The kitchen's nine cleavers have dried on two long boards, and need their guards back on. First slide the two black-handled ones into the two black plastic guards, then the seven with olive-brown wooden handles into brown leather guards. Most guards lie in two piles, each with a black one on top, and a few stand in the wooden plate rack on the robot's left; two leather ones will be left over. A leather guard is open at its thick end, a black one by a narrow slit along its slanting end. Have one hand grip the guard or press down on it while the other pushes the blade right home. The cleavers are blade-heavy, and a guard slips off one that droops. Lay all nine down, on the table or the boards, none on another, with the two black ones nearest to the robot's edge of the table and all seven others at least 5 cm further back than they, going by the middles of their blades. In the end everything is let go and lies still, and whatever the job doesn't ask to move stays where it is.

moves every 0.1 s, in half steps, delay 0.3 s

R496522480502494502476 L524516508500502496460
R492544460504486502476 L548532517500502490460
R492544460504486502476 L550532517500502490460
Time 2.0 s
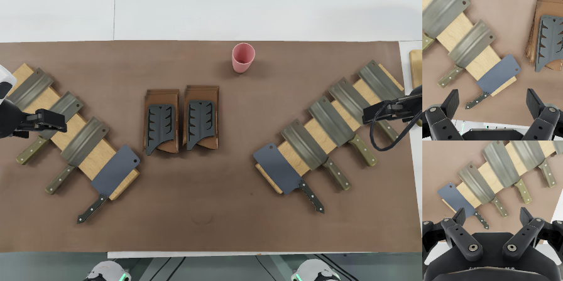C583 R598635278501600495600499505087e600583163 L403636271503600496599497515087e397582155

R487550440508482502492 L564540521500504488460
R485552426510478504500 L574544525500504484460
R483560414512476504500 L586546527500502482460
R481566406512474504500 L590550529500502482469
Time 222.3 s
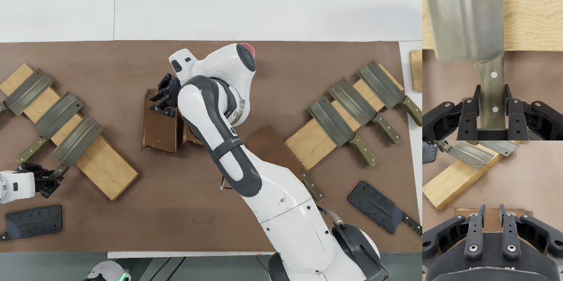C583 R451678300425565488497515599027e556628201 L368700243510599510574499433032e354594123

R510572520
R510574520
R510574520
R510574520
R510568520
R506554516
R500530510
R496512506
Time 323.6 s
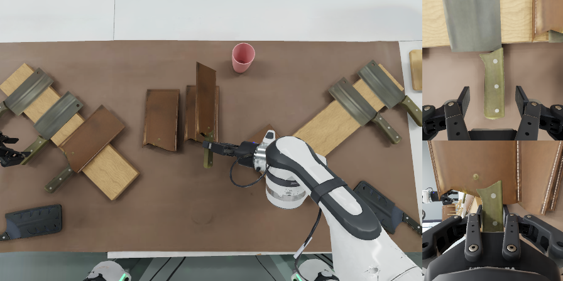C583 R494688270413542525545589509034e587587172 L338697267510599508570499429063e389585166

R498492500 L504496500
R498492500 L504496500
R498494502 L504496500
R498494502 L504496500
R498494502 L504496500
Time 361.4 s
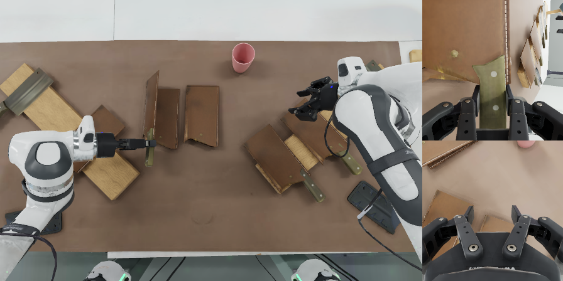C583 R565681302455588513549513586064e594589179 L451689270584553510554416492035e398585165

R513480454492502498500 L508462484520492494490
R513480454492502498500 L510468482514492496490
R513480456492502500500 L510472480508494496490
R511478456492502500500 L510474482506494496490
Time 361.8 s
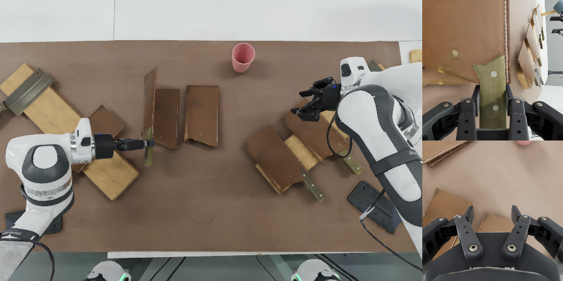C583 R566681302455588513549513586064e595588178 L451686271585551515553417484035e397584163

R511478456492502500500 L510476482506494494490
R511478456492502500500 L510476482506494494490
R511478456494502500500 L510476482506494494490
R511478458494504498500 L510476484504494494490
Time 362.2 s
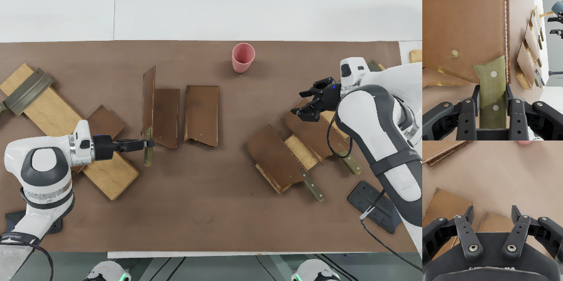C583 R566681302455588513549513586064e595588178 L451686270584551515553417483035e397584162

R511478458494504498500 L510474484504494494490
R511478458494502498500 L510474484504494494490
R511478458494502498500 L510474484504494494490
R511478458494502500500 L510474484504494494490
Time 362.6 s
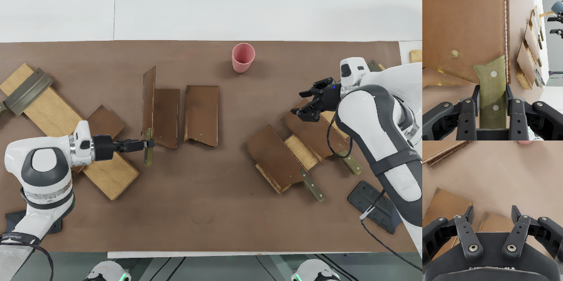C583 R566681302455588513550513586064e595588178 L451686270585551515553417483035e397584162

R511478458494502500500 L510474484504494494490
R511478458494502500500 L506478484504494496490
R511478458494502500500 L502482486504496498490
R511478458494502500500 L500488492
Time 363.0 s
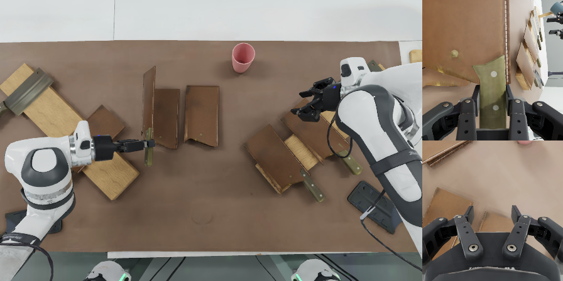C583 R566681302455588513550513586064e595588178 L452685270585550517552416483035e397583160

R510478462 L498492498
R506478472 L498496502
R502484484 L498498504
R500492492
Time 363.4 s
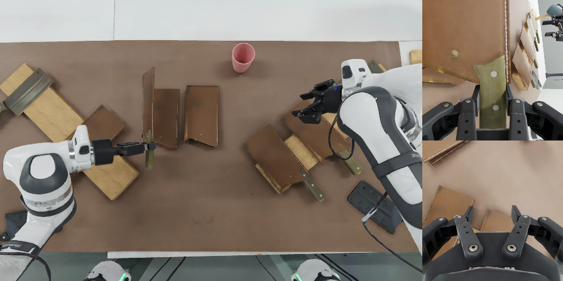C583 R567680298455589511550515585064e596587176 L452683268585549518552416483035e397583157

R498496496
hold
R498496500
R498494502
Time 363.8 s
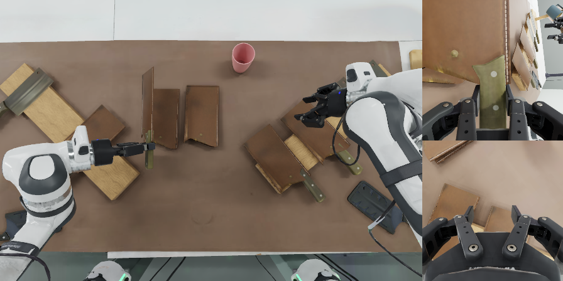C583 R567679296455589511550516585064e596586174 L452683268585549518552416483035e396583157

R498494502
R498494502
R498494502
R498494502
R498494502
R498496502
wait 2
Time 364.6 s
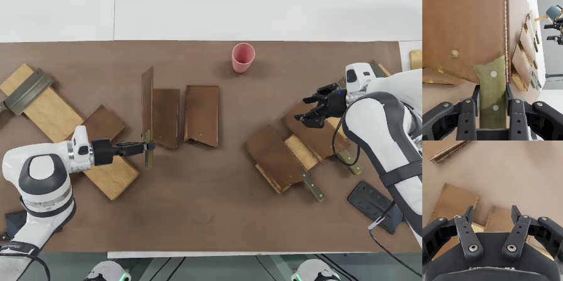C583 R567679296455589510550515585064e596586174 L452683268585549518552416483035e396583157

hold
R538510510498506496500e502502506
R640532520496518484500e510506516
R774560521494534472500e522512530
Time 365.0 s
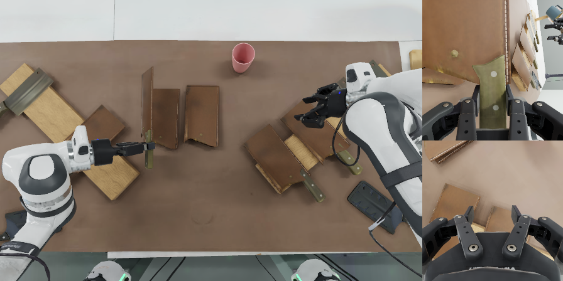C583 R568678296455589511551515585064e597586174 L452683268585549518552416483035e396583157

R740556517496530476500e518512530
R808568496492538470500e520518540
R704552496494522476500e508516534
R760554471492528468500e512518540
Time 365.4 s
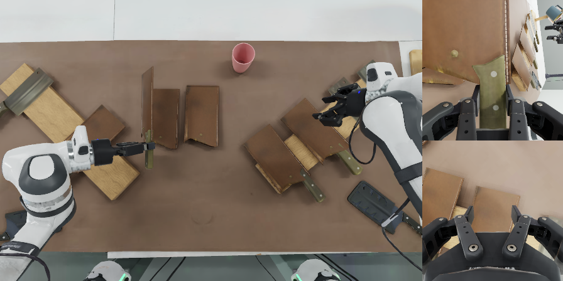C583 R601683297467593514565511575064e600587175 L452683268585549518552416483035e396583157

R777546451490530464500e512520540
R712534463492522472500e508516534
R660524468494516478500e504516530
R576514493498504486500e496512524
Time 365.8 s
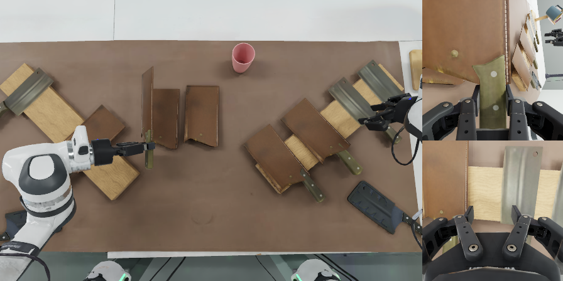C583 R636689292481597513576506565064e603588177 L452683268585549518552416483035e396583157

R536510510500498488500
R516508516500496490500
R510508518500494492500
R508508518500496492500
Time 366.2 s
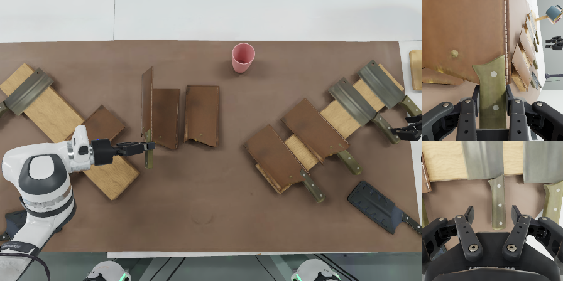C583 R655691285489599511582503557064e605589179 L452683268585549519552416483035e396583157

R510506518500496492500
R510506518500496492500
R512506518500496494500
R512506518500496494500
R512506518502496494500
R512504518502496494500
R512504518502496494500
R512504516502496494500
R512504516502496494500
R510518518502496494500 L486498490500504500490
R508532520500496494500 L474494480500506500490
R506544520500496494500 L450490463498514500490
R504552522502496494500 L431484443498520500490
R502548524504496496500 L429484437498522502490
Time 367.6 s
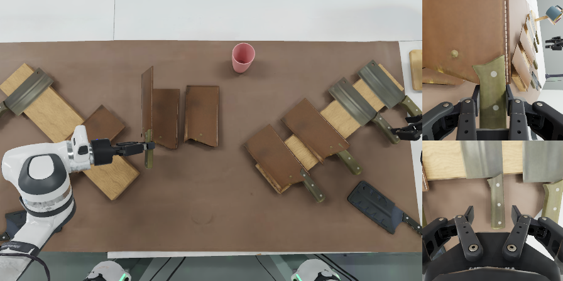C583 R655692286490599511582502558064e605589180 L451683269585549519552416483035e396583157

R498544524504496498500 L423480431498522502490
R498540522504496498500 L423482423496524504490
R498538522504494498500 L421484417496526504490
R500532520506494500500 L439488431496520504490
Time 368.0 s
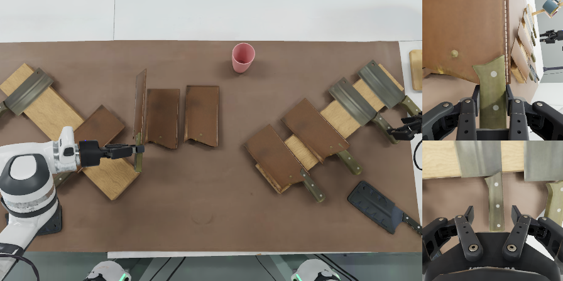C583 R655698286492599509582502557064e604591183 L441680263587548512549416478035e393582155

R500530520506494500500 L437490431496520504490
R502528518506496500500 L435492429496522504490
R502528518506496500500 L425490421496526504490
R502524518506496500500 L437492435496522504490
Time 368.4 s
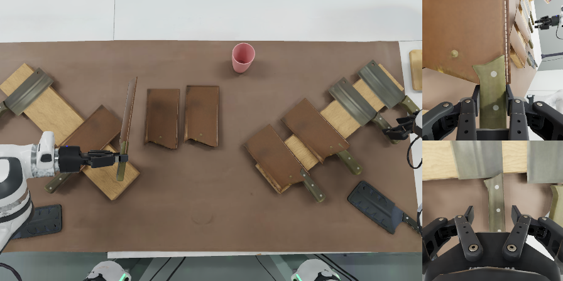C583 R655701287492599509582501557064e603592185 L432677257587548505548416475035e391582152

R502526518504494500500 L433492437496522504490
R502528518504494498500 L429494435494522504490
R504530520504494498500 L421494427494526504490
R504526520506496500500 L433496441494520504490
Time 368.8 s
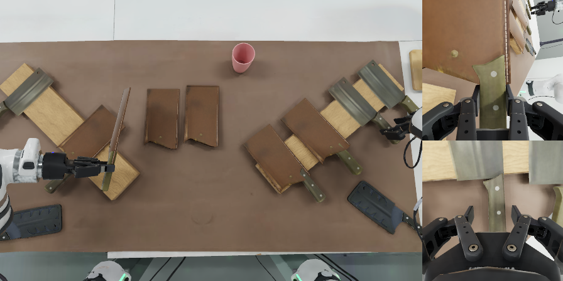C583 R654703287492599509582502557064e603592186 L423676249588548497546416471035e389582150

R504526518506496500500 L431498439494522504490
R504526518506496500500 L427502435494524506490
R504526518506494500500 L417504427492526506490
R504524518504494498500 L431506443492522504490
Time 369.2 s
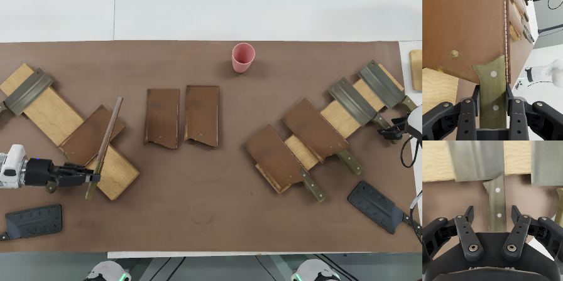C583 R654706287492599509582502557064e602593187 L414674242587548490543416467035e388582150

R504522518504494498500 L427508443490522504490
R504522518504496498500 L423510439490524504490
R504522518506496500500 L413512431490528506490
R504520518506496500500 L427510443490522504490
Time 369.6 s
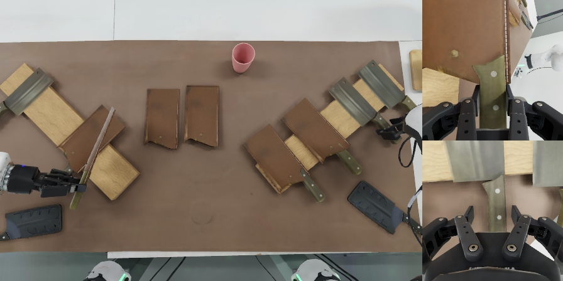C583 R654707288492599509582502557064e602594188 L405673235586549483541417463035e386582150

R504518516506496500500 L423512443490522504490
R504516516506494498500 L419514437488524504490
R504514516504494498500 L419514433488526504490
R504512516504494500500 L429532443484526506490
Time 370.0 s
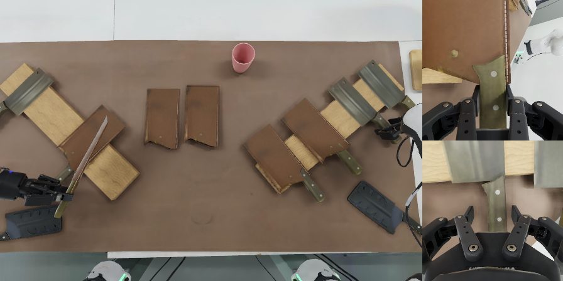C583 R654709288492599509582502557064e602594188 L395673229583550476538417459035e385582152

R504512514504494500500 L443550455482526508490
R504512514504496500500 L464566466476528512490
R504512516504496500500 L478576474474530514490
R504512516504496500500 L492570476484526522490
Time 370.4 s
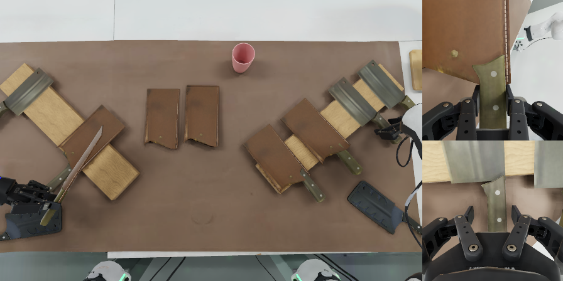C583 R654709288492599509582501557064e602594189 L387676223580551468536417457035e385583156

R504512516504496500500 L502564478496522530490
R504512516504496500500 L508552472510516538490
R504512516504496500500 L516538462519510542490
R506510514504496498500 L521528452525504544490
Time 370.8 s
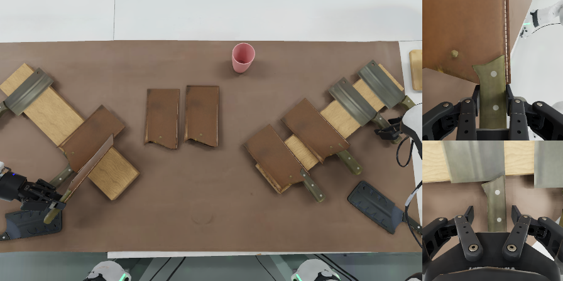C583 R654709288492599510582501557064e602594189 L387688223570558458539420455035e386584161

R506508512 L523522446529502544490
R506502508 L525524444531500544490
R502498508 L523528446533500544490
R502496508 L519532452531500544490
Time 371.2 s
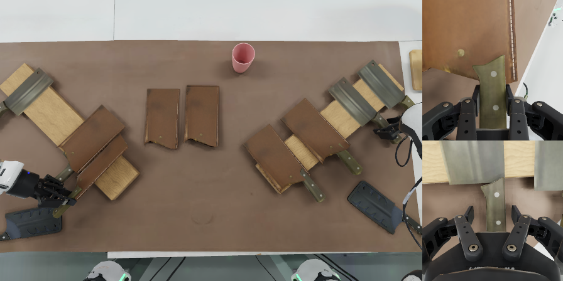C583 R654711289491599511581501558064e602595190 L389693223558573464550434445035e387583151

R502496508 L515534458531500542490
R502496506 L510534464529500542490
R502496506 L504536468528500540490
R502496506 L498532472524500538490
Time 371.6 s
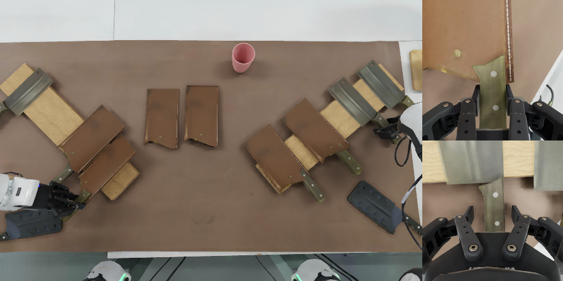C583 R654711289492599511581500559064e602595190 L394698220541589480562457434035e386582129

R502496506 L494530476522498536490
R502496506 L488520478516498528490
R502496506 L484516482514498526490
R502498504 L482516484514498524490
